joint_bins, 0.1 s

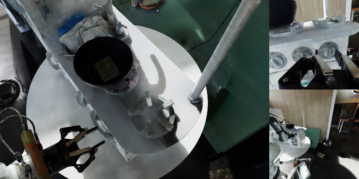R joints 17 2 -2 -160 -143 114 -3, 528 9 199, 94 -33 -14, -34 -93 -14, 44. Camera 487 -178 805, 34 30 -89, 64 -77 -1

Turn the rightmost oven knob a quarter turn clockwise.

127 129 128 130 127 129 128 129
